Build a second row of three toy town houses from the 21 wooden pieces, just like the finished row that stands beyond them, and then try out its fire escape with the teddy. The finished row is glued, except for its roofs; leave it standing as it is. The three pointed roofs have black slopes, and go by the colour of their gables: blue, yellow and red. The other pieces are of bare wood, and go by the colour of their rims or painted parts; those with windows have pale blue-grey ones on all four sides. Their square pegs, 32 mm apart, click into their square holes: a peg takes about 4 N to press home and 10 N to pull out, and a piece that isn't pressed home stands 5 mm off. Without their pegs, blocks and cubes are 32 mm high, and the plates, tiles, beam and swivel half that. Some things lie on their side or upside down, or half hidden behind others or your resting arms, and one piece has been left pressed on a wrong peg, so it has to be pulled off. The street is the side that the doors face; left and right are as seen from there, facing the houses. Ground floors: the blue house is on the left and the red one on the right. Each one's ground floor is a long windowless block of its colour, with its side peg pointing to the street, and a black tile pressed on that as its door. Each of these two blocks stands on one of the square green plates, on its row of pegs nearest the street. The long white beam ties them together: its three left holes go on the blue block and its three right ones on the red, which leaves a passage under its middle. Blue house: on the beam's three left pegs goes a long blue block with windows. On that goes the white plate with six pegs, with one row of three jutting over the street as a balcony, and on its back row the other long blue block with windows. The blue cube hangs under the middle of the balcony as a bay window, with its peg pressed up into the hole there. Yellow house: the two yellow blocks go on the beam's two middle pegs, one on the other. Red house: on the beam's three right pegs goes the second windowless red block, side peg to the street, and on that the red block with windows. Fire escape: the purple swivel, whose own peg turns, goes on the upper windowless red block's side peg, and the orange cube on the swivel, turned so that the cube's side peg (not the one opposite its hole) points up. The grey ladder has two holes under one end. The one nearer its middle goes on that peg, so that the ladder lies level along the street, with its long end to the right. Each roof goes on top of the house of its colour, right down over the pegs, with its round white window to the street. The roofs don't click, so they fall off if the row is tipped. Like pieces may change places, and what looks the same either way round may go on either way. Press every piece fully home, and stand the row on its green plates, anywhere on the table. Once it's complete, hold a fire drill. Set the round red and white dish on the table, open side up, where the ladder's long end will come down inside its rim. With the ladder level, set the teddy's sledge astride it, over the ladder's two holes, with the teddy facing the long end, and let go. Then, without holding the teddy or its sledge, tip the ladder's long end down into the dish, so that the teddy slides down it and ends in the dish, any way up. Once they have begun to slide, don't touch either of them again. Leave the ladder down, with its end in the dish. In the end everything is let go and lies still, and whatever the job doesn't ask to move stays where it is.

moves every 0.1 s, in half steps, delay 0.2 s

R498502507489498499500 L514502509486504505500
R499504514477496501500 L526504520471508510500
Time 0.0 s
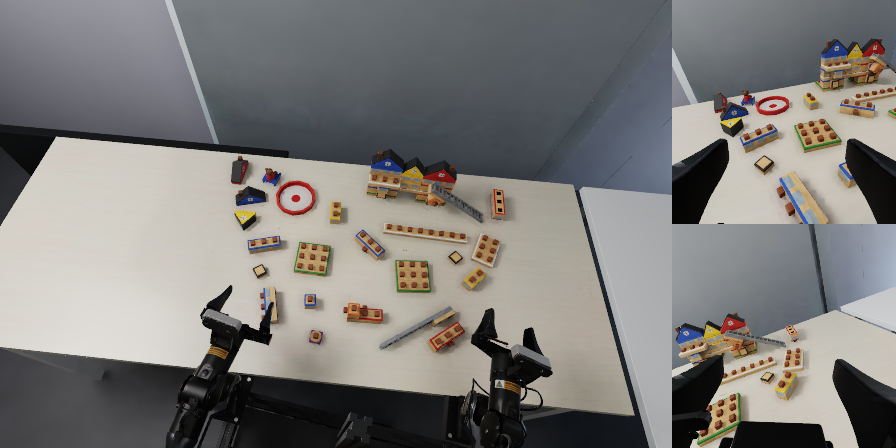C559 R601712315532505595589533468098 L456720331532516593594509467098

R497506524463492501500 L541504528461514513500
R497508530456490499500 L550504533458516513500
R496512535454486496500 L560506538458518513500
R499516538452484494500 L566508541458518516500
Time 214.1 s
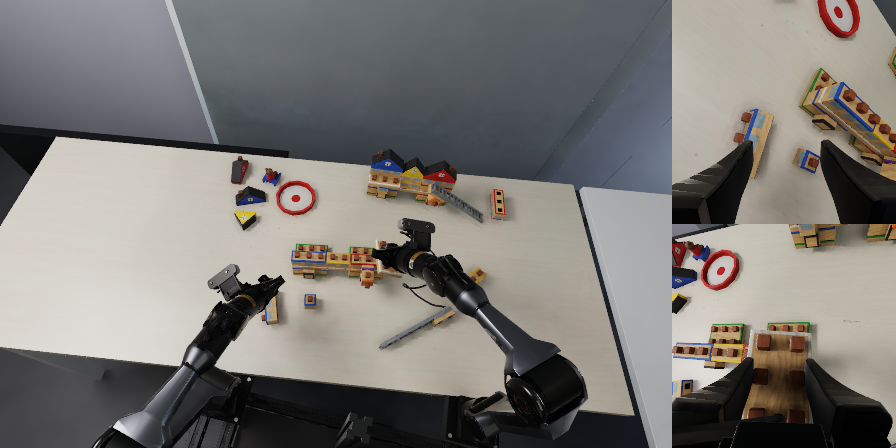C559 R538720360475577559595532499045 L461732341516579559577453543056

R443506475495496488490 L496506504485482492500
R445508477498498486490 L496506504485482492500
R438510475501498486490 L494506502485480492500
R425514470504500483490 L494508502482476489500
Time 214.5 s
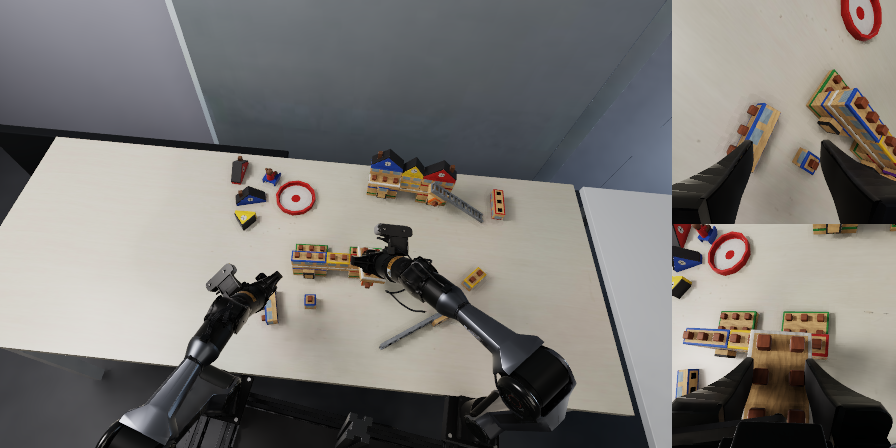C559 R528721357477579557596528501045 L460733341514583553570454554056

R446508478504500486490 L494506502485482492500
R449512478507502486490 L494506502485482492500
R445518480508504485490 L494508502485480492500
R432522475512504484490 L494510502484476490500
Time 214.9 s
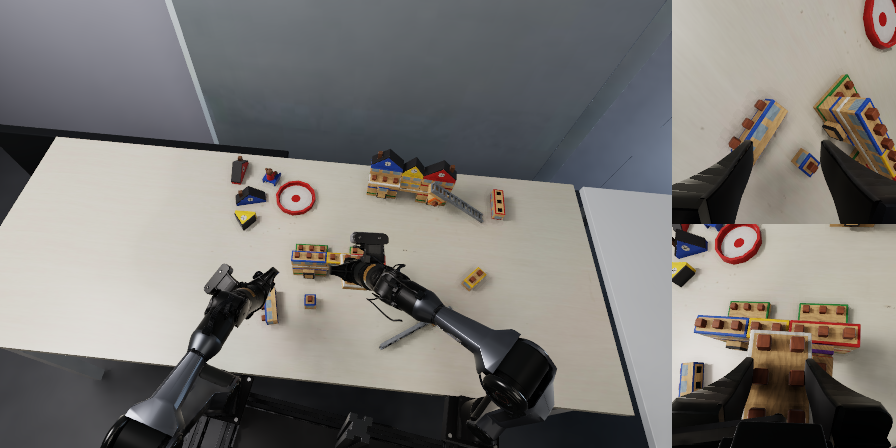C559 R517723353482579558598521502045 L459734340513587548561455565056

R450516480509502486490 L497506503486482493500
R454522482512504487490 L497506503485482492500
R451530484515506487490 L494506502484480490500
R440538481516506485490 L494508502482476489500
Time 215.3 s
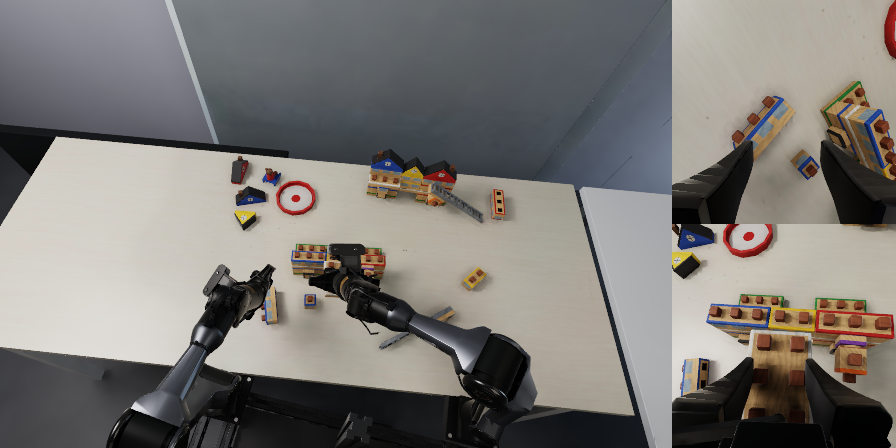C559 R506727349487578562599515503045 L458736340512590542552459574056

R459526483513504488490 L497506503486482491500
R468534488512504487490 L497506503485482492500
R475544493512504487490 L494508502484480490500
R475552493511504485490 L494508502484478490500
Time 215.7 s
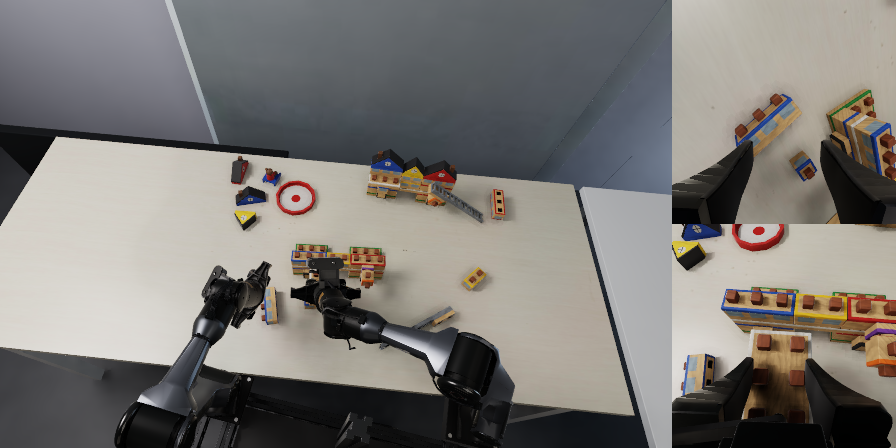C559 R496734346492574567600509503045 L457737340512593535541463583056

R482540492511504488490 L496506501486482493500
R492532497508502491490 L496506501485480492500
R500524500506502492490 L496508501484478490500
R503522503503502492490 L496508501482478489500
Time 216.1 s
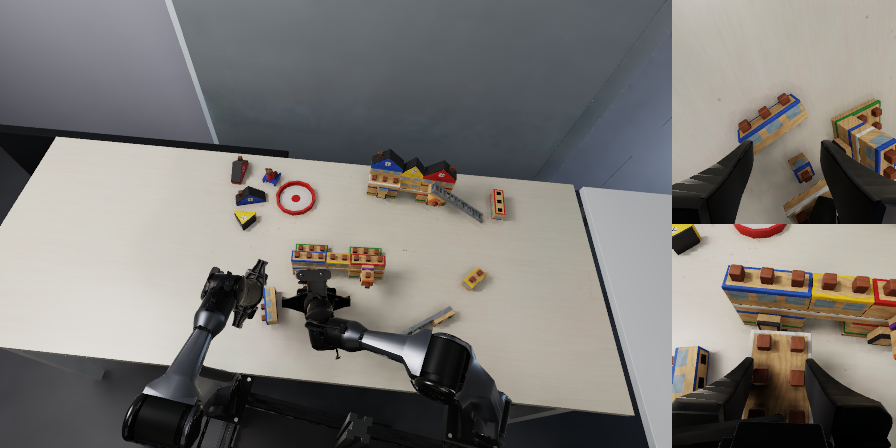C559 R492744345497572569600503502045 L456739340513595529531469590056

R503516500505502493490 L497506503485482492500
R503504500503502495490 L496508501482478489500
R501496499 L493510501477470486500
R503492500 L493514501473464484500
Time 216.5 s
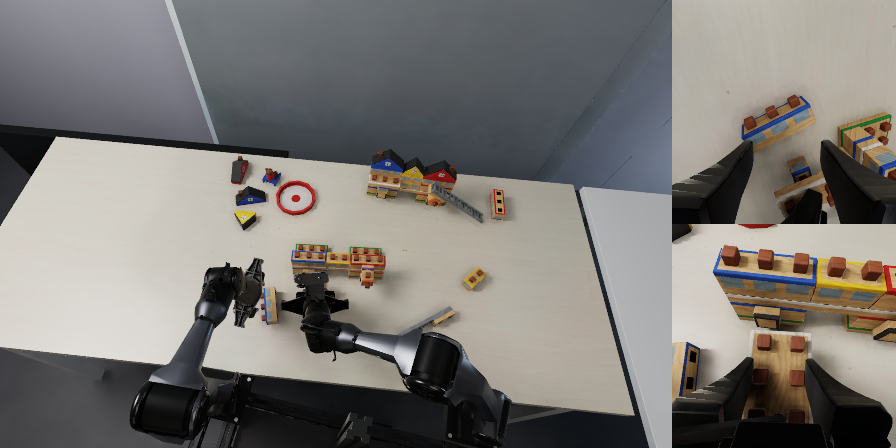C559 R493748345499572569600501501045 L455741339515597521519476595056

R504492499 L493514498470462481500
R504494499 L493514498470462481500
R504494499 L493512498470462481500
R504494499 L497508500478474487500
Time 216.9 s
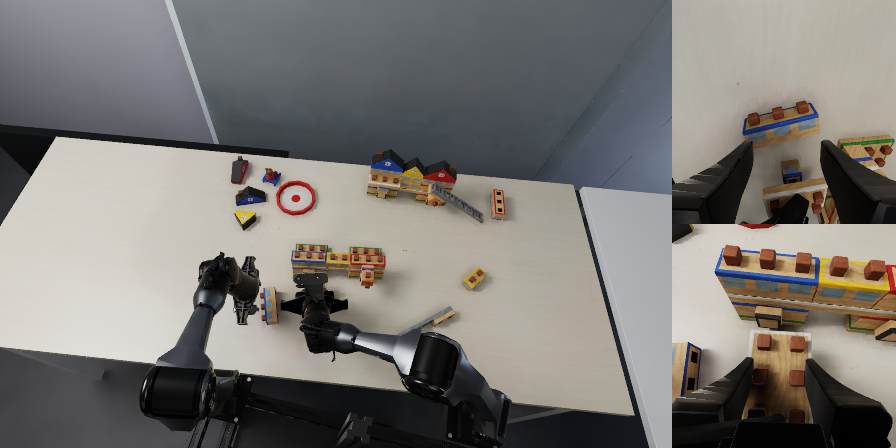C559 R492748345499572570600501501045 L454743339520597511497490599056

R504496499 L500504500488486492500
L501500501495494497500
hold
hold
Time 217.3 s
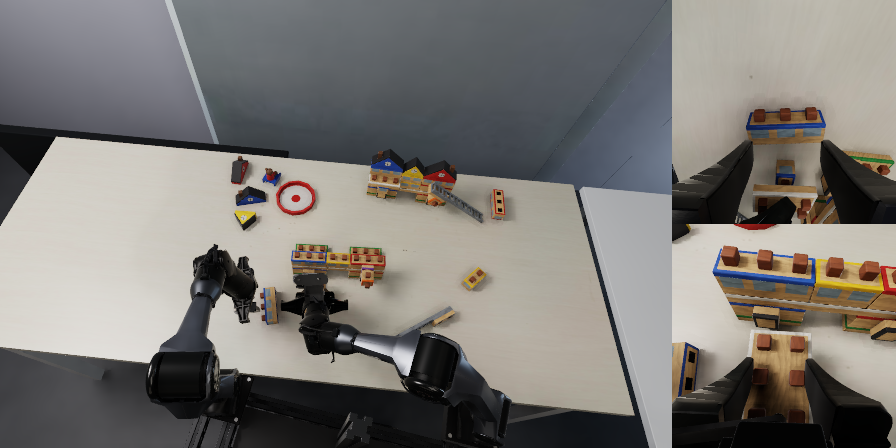C559 R493747345500571570600499500045 L453744339524597505487498599056

hold
hold
hold
hold
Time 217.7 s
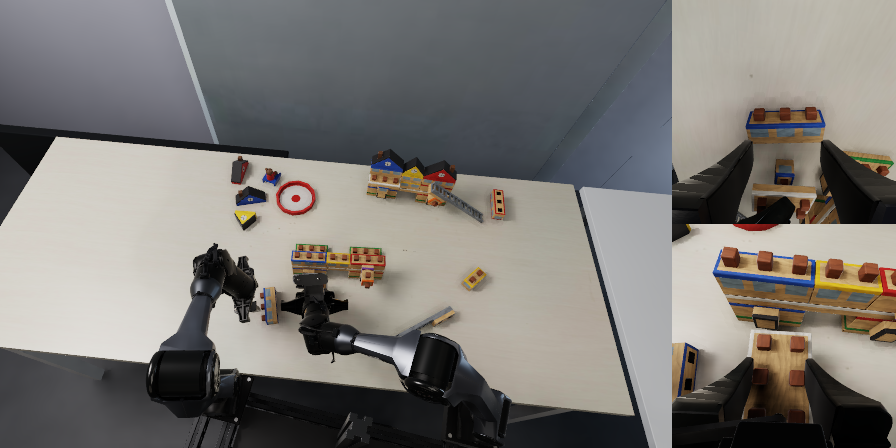C559 R493747345500571570600499501045 L453744339524597504486499599056

hold
R501502501501498499490
R501504501
R501508501
R503516500
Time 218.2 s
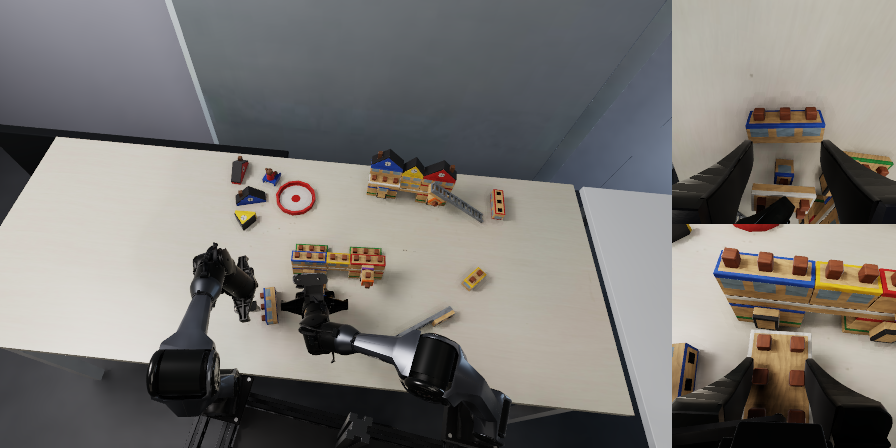C559 R493747345500570571600499501045 L453744339525597504486500599056

R503516497
R501514499
R500514497
R499512499
